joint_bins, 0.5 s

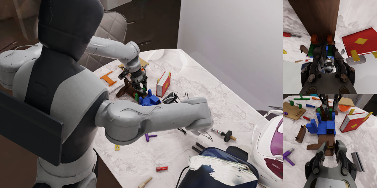R joints -3 -49 -52 -62 -32 -21 -50, 475 -185 67, 33 87 -38, 94 -30 15, 29. L joints -2 -95 41 -38 -152 46 7, 522 -27 68, 4 -34 -94, 96 -25 13, 13. Camera -613 -669 1398, 60 35 -72, 50 -87 0

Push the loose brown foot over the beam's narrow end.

127 128 129 128 129 128 127 98 128 128 128 129 127 127 126 64
